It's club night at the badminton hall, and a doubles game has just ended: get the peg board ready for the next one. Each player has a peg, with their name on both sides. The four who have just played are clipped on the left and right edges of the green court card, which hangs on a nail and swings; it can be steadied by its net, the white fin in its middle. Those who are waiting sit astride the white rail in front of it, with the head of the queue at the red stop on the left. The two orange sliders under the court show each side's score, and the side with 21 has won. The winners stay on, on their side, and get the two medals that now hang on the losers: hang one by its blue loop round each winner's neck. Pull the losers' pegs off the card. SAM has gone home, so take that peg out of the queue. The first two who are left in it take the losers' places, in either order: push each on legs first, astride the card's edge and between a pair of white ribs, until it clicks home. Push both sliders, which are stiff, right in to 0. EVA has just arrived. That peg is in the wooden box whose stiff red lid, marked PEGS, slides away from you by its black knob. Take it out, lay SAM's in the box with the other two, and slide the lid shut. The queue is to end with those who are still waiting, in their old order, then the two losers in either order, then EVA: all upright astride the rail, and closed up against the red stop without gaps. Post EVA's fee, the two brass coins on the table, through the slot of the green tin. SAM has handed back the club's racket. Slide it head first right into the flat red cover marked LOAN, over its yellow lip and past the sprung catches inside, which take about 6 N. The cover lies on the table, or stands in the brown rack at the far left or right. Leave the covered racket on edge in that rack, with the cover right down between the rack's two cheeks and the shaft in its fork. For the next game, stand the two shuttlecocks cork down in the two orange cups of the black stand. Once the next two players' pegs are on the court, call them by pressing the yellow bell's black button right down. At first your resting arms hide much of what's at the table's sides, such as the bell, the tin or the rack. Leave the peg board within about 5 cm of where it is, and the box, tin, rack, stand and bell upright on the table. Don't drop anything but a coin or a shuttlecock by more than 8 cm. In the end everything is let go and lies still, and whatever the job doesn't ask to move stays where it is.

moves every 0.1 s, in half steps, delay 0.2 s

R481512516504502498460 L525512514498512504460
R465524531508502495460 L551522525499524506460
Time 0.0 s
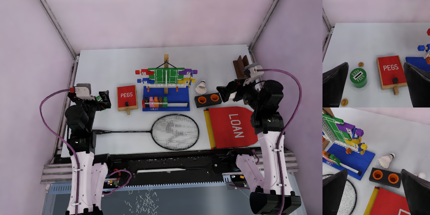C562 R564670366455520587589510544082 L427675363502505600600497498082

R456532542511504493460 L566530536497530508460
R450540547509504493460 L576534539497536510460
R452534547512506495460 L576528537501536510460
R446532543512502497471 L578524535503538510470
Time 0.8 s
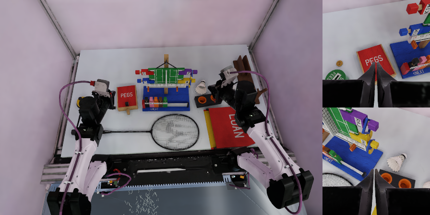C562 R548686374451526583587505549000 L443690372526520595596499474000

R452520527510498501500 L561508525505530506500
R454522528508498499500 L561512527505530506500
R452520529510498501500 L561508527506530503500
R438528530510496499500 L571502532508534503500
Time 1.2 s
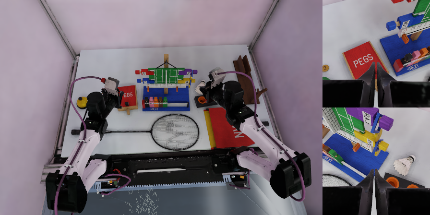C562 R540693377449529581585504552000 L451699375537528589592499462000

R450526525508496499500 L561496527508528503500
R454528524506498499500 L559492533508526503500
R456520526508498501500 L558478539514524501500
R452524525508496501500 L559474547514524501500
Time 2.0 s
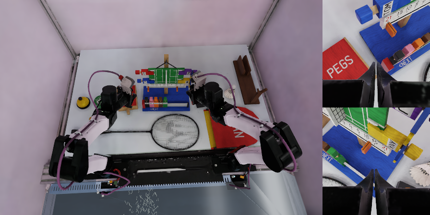C562 R526710381445536575581502558000 L464713381552539576584497445000

R478488526511502505500 L533464535518510496500
R478488526511500505500 L531466533516508497500
R478480526511500505500 L529462531516508497500
R478470526513500507500 L525460534518506496500
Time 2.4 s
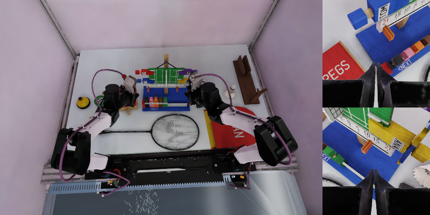C562 R525714383446539575581502558000 L466716383553540575582497443000

R478468526513500507500 L525460534518506496500
R478470526513500507500 L525464532516504497500
R480470524513500507500 L523460530516504497500
R482468520513500507500 L519454526516504497500
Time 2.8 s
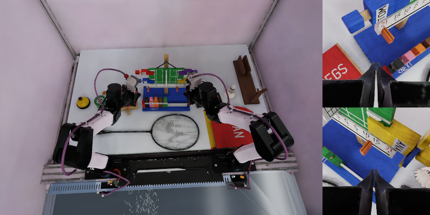C562 R524716385446539575581502558000 L469718385554540574581496442000

R484464518513500507500 L513452527518502496500
R485460515513500507500 L512452525518502496500
R485460515513500507500 L510454523516502497500
R485462515513500507500 L510456523516502497500
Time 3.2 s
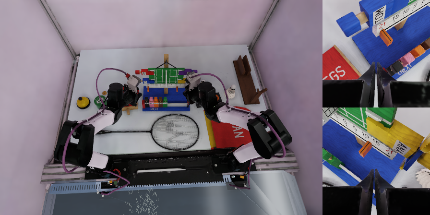C562 R523716385446539575581502558000 L469717385555540574581497442000

R487466513511500505500 L510460519514502497500
R493478509508502503500 L507472513510502499500
R498490504 L504488504
hold
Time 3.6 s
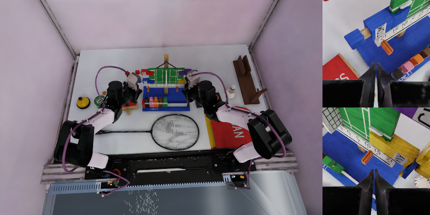C562 R521711387445534576581501558000 L470712388555534576581499441000

R502504500
R502506498
R502506498
R502504498
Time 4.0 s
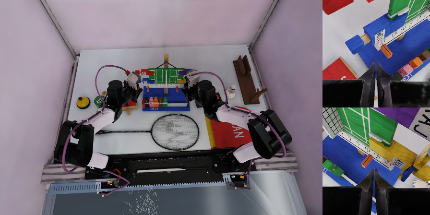C562 R521711388446533577582500557000 L470711388556534576581500441000

R502504498
R502506498
R502504498
R500504498
R500504498
R494508505498498500500 L509506507
R489510513500498500500 L516510517500498502500
R484516520 L524514526
R480512524500498500500 L525518532
R476496522 L524510526500494500500
R473482517505500506500 L524498522502492498500
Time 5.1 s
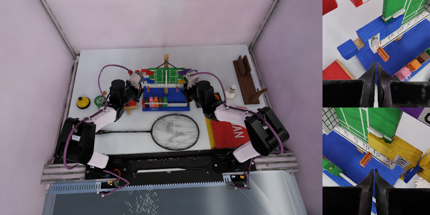C562 R521716389446537576582500557000 L474714390557536574579500439000

R471478511507500505500 L528490516504494498500
R473482509505500506500 L529490513504492496500
R473484509504500504500 L531494511502494496500
R469482507505500506500 L539494508501496494500
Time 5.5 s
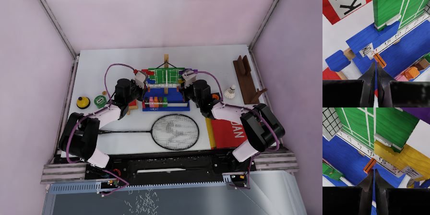C562 R518716390447536577582500557000 L478715391555537575580502440000

R462480505505498506500 L541494508501496492500
R462480504503498508500 L541494508501496492500
R460480504503498508500 L541494508501496492500
R462480504503498508500 L541494506501496492500
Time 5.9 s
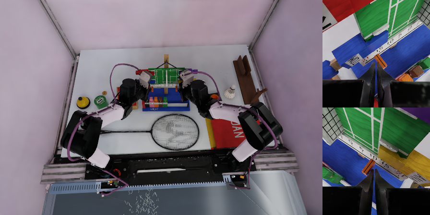C562 R515716391448536577583499556000 L484715391554537575580503441000

R460480504503498508500 L541494506501498492500
R460480504503496508500 L541494506501498492500
R460480504503498508500 L543494506501498492500
R462478504503498508500 L543494506501498492500
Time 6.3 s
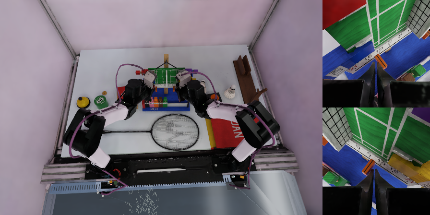C562 R512716391448536577583499556000 L489715391554537576580503441000

R462480502503498508500 L541494506501496492500
R464478501503498508500 L537494507501496492500
R468480503503496508500 L533494505499496492500
R468480501503496508500 L529494505499498492500
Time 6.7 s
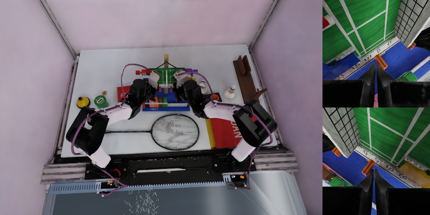C562 R509716391449536578583498556000 L493715391554536576581503441000

R470480501503496508500 L529494505499498492500
R468480501503496508500 L528494503501500492500
R468480501503494508500 L530494501501500492500
R470480501503494508500 L524496502499500492500
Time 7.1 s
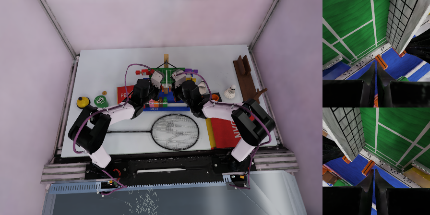C562 R508716391449536578583498556000 L496714392554536576581503441000

R474480500503496508500 L520496502499500492500
R478480500503496508500 L516496503499500492500
R478480500503496508500 L514496503499500492500
R478480500501496508500 L514496503499500492500
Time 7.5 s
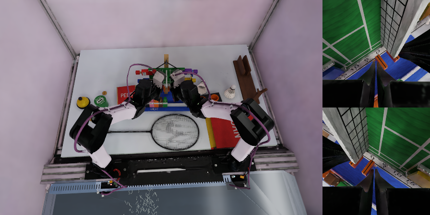C562 R507716391448536578583498556000 L497714392554536576581503441000

R478480500501496508500 L514496503499500492500
R480482500503496506500 L512496501499500492500
R484486497501494506500 L512494501501502494500
R484488497503494506500 L512494499501504494500
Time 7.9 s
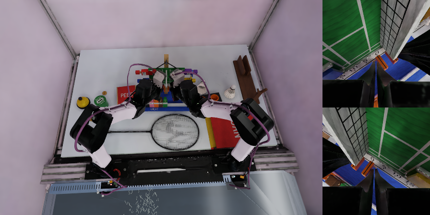C562 R506715391449535578583499555000 L498715392553536577582502442000

R486488497503494506500 L512492497502504496500
R486488497503494506500 L512492497502506496500
R486488497502494504500 L512492497502506496500
R486488497502494504500 L512492497502506496500
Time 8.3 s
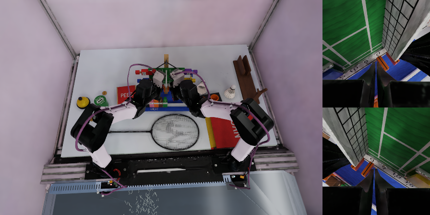C562 R506715391448535578583499555000 L497715392553535577582500443000

R486488497502494504500 L512492497502506496500
R486488497502494504500 L512492497502506496500
R486488497502494504500 L510492497502506496500
R486488497502494504500 L510492497502506496500
R486488497502494504500 L512492497502506496500
R488488497503494506500 L512492497502506496500
R498494496500496504500 L491498495500502498500
R510498495500498502500 L473504492500498500500
R513502493 L451496474496498502500
R519504490498498500500 L431490454494500505500
R527508489 L414486440491498507500
R558510473493504491500 L408488442486488503500
R588510456491508485500 L403508455478476504500
R609512442488510481500 L401536467470466505500
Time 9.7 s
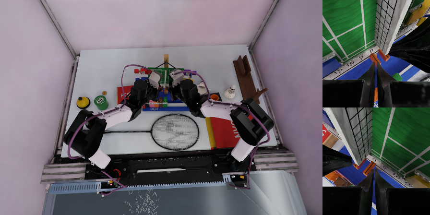C562 R503713390442532575580503560000 L494706387558530576580498439000

R627524440485504467500 L405560473460458504500
R635548443482496453500 L408568478456450504500
R621572463479500452500 L416568484463454507500
R606588470478502454500 L423564489469460511500
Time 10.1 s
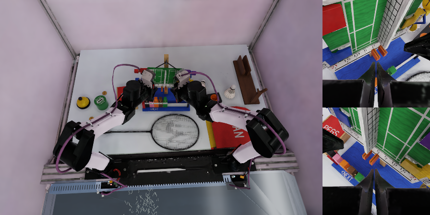C562 R509702382438529573577502564000 L489703383555532578583487446000

R600598475477496446500 L421554491469456509500
R612596478476492436500 L417546492466450505500
R629582484478490432500 L411540492462442502500
R629560486482486431500 L407530495462438500500
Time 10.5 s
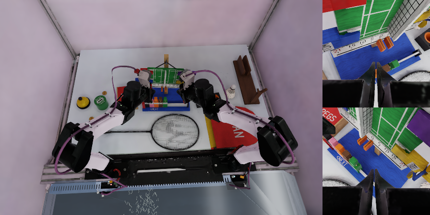C562 R519707379439544566572494570000 L485708382545542579589477462000

R625548484484482431500 L407522497464436499500
R627552478482480431500 L407524493464436499500
R628558472479478430500 L405530489462436500500
R630562470477478430500 L402534487460436500500
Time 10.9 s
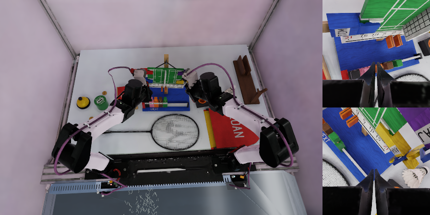C562 R529707381444557560562480576000 L482708382533550580592465484000

R632564468475478428500 L402534485458436502500
R629568466473476428500 L402536485458436502500
R633572464471476428500 L404542483456436504500
R635570461471476428500 L402552479454438504500
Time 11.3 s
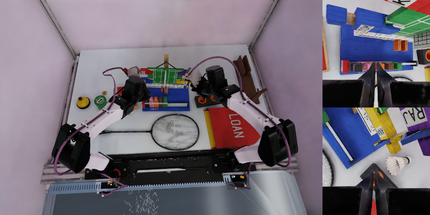C562 R539707382451568555549469582000 L478707382524558578590456505000

R639566461471478428500 L399558477452438506500
R641562461471478426500 L399556473452438506500
R645558460471478426500 L401552473454438506500
R647556460471480424500 L403550471454440506500
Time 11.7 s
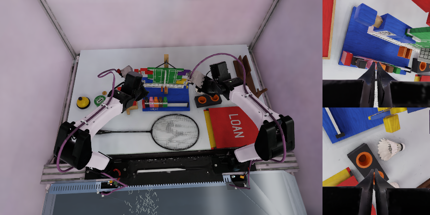C562 R549710383461579547531463588000 L474709383514568572582451531000

R645552460469480425500 L403548469454440506500
R641548463467480425500 L405548467452442506500
R635542465465482425500 L406546462452444506500
R634538468463482425500 L410546458450446507500
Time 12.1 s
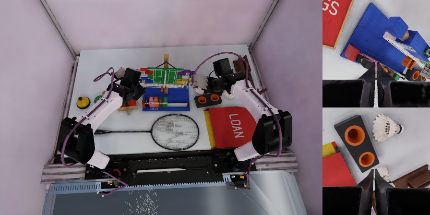C562 R561712385477588541512461591000 L469711383505578562568451555000

R624532468463482423500 L411544454450446505500
R618526469461482423500 L415542454448448503500
R612520474459484423500 L415542452448448503500
R606516478457484424500 L417542447448450501500
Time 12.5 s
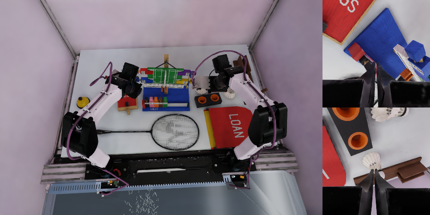C562 R570714390498594535493465594000 L464713384500587549547457577000

R603510484457484424500 L418540443448450501500
R601506485457484422500 L420538441446450501500
R591506488457482426500 L422536443446452501500
R582508492457482430500 L424534441446452501500
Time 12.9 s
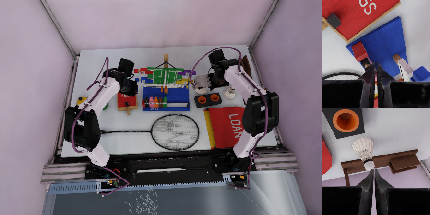C562 R576714396515594530482473595000 L460715384499593537529465589000

R589532484460486439500 L424534437446452499500
R598550473463492447500 L428532434448456501500
R599552459464496457500 L434528436454466504500
R586538454468500463500 L434530442454468504500
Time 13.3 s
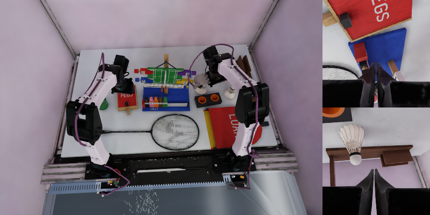C562 R579717403530592526471483594000 L455717384502598522504478598000

R580528450471502469500 L431530446454468504500
R573520447471502471500 L435540448458474506500
R571518443469502471500 L441546443463480509500
R571518441469502471500 L450548434467488513500
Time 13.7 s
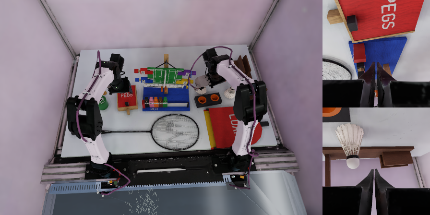C562 R581719405532591526470484594000 L452719386505599514491487599000

R571518439469502471500 L454548434469494513500
R565518442469502473500 L454552432469494515500
R548508451476500478500 L456554434469496515500
R529500465482500484500 L454554436471496515500
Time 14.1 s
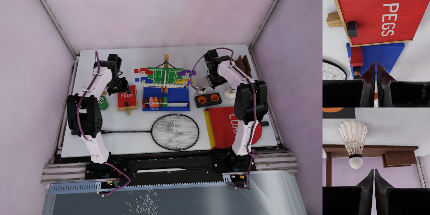C562 R586722401537590521470491595000 L451721386506599513488488599000

R514498477487500489500 L454554436471496515500
R506498483491500495500 L454550436471496515500
R501498490 L454544436471496515500
L454538438471496515500
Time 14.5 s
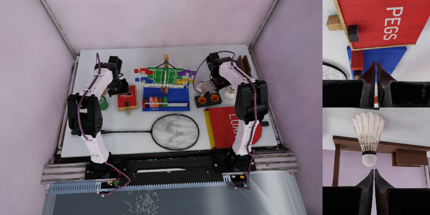C562 R590721397544589514469500595000 L452724386506599512487489599000

R496500502 L452536436471498517500
R496500504 L452536434471498517500
R496500504 L452536434471498517500
R496500504 L456530438471498515500
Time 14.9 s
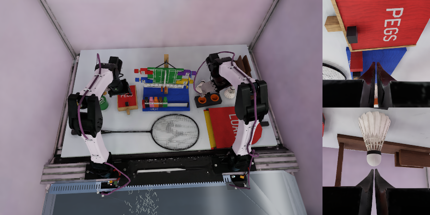C562 R590721397544589513469501595000 L451725385506599511487490599000

R496500504 L465520447477500514500
R496498504 L478510458483502510500
R496500504 L489506467487504507500
R496500502 L496502476490504503500
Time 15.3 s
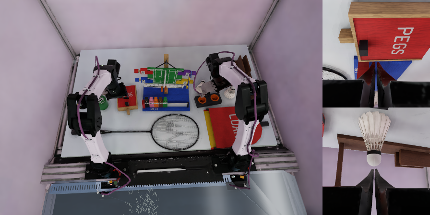C562 R590721397544589513469501595000 L446729380501600503485497599000

R496500502 L499498486
R496500502 L502496496
R496500502 L502496502
L502496504
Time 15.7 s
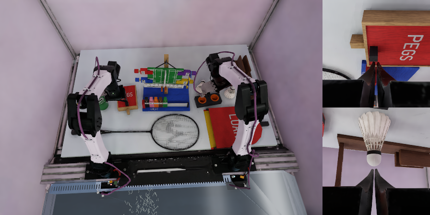C562 R590722397544589513469501595000 L446729377500600499487501599000

L503496506
L503496506
L503496506
L503496506
